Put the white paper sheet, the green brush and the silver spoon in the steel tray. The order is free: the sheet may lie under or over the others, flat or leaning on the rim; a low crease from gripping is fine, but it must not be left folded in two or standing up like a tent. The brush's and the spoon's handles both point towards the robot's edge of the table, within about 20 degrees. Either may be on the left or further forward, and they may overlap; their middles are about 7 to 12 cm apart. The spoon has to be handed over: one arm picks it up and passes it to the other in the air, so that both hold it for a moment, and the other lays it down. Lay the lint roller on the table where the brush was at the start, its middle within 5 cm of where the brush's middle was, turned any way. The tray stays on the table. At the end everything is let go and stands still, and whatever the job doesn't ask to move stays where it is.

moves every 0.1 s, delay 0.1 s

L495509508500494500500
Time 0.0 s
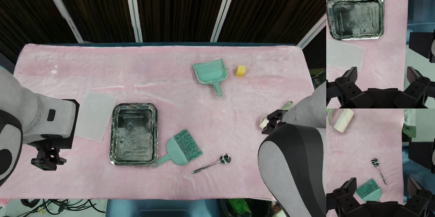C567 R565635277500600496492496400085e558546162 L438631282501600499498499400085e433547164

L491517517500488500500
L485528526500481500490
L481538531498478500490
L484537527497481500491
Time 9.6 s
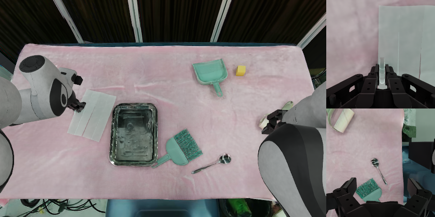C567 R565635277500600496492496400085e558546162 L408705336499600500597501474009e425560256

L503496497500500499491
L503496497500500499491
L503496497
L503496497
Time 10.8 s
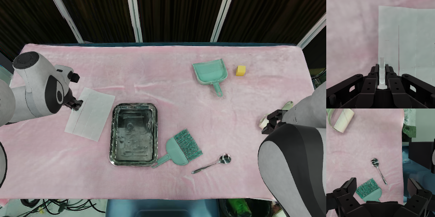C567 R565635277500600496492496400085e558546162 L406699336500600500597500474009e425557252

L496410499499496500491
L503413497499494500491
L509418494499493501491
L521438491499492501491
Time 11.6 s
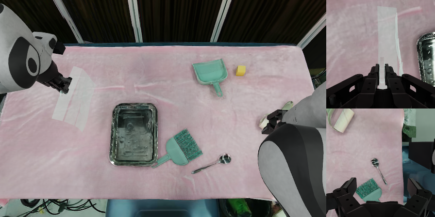C567 R565635277500600496492496400085e558546162 L415660335502600501598499480009e430544230

L546498477499493502491
L531498481499494502491
L529497483500494502491
L530496484501494502491
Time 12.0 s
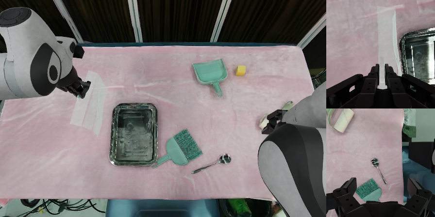C567 R565635277500600496492496400085e558546162 L429660331502600499599498484009e433542225

L536496483501494502491
L530496486501495502491
L533496486501495502491
L534496486502494502491
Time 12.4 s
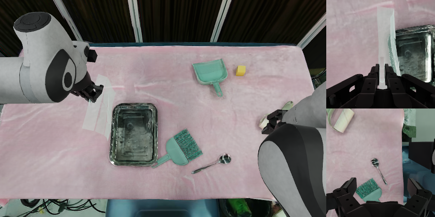C567 R565635277500600496492496400085e558546162 L440660327502600498599498486009e435541223

L538497485502493502491
L530497487502494502491
L532497487502494502491
L533496486502494502491
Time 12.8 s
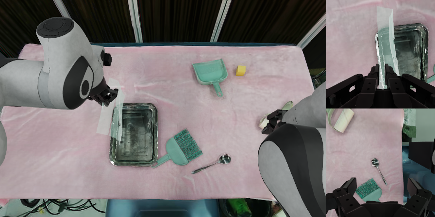C567 R565635277500600496492496400085e558546162 L451660323502600498599498489009e437541221

L538496485502494502491
L530496488502495502491
L532496488502495502491
L533497487502494501491
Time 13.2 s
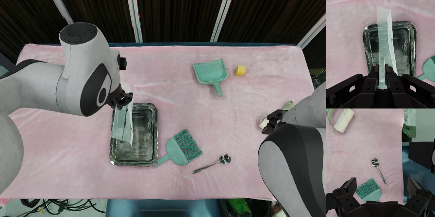C567 R565635277500600496492496400085e558546162 L462660320501600498600499491009e439540219

L538497486502493501491
L529497489502494501491
L532497488502494501491
L534497488502494501491
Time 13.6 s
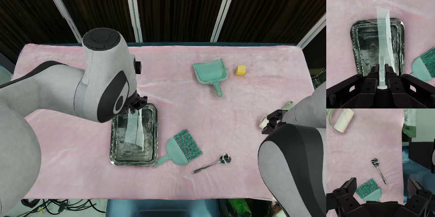C567 R565635277500600496492496400085e558546162 L473661316501600498600499494009e441540218

L539497486502493501491
L531497489502494501491
L515511491502495501491
L499525494502495501491
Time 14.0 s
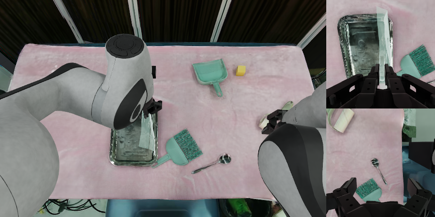C567 R565635277500600496492496400085e558546162 L483661312501600498600499497009e442540218

L480535498502495501491
L469541501501495501491
L463540504501496501491
L460539507501497501491
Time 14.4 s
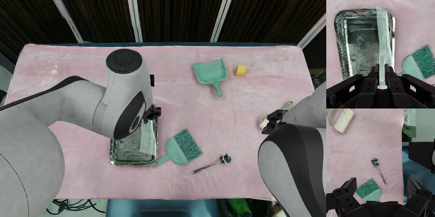C567 R565635277500600496492496400085e558546162 L480669310501600499600499500009e442541219

L461539508
L465535507
L466536505
L467538504
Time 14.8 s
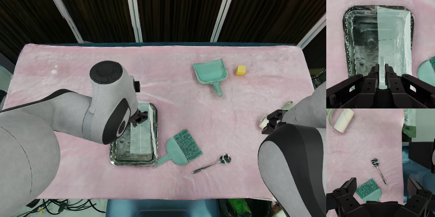C567 R565635277500600496492496400085e558546162 L470679311502600499600498503009e441542225

L473531504501501503491
L475530503
L478528503
L479526503
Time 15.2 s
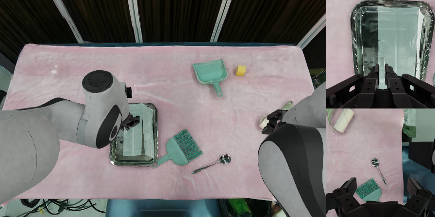C567 R565635277500600496492496400085e558546162 L463688310501600499600499503009e440544231

L483521503
L484519503
L486516504
L486514504
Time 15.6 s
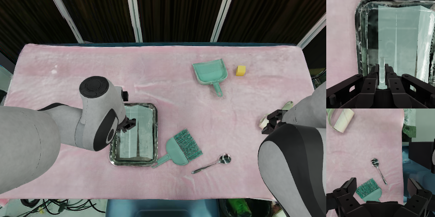C567 R565635277500600496492496400085e558546162 L459693310501600499600499503009e440546235

L487513504
L487513503
L488513503
L488513503
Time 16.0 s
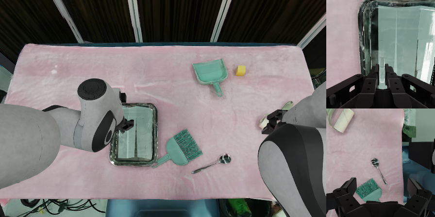C567 R565635277500600496492496400085e558546162 L457696310501600499600499503009e439547237

L489512503
L491509503
L492507504
L493505504
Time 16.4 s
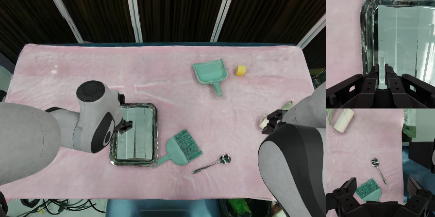C567 R565635277500600496492496400085e558546162 L456698310501600499600499503009e439548239

L494504504
L494504504
L494504504
L494504504
L494504504
L494504503
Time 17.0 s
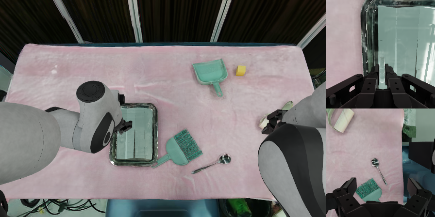C567 R565635277500600496492496400085e558546162 L455698310501600499600499502009e439548239

L497504502
L499502502
hold
L501500502
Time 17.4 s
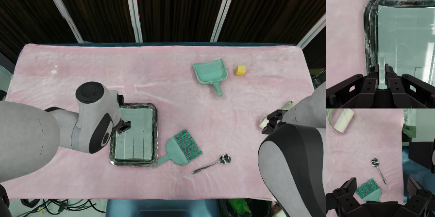C567 R565635277500600496492496400085e558546162 L454699310500600500600500501009e439548240

L501500502
L501500502
L501500502
hold
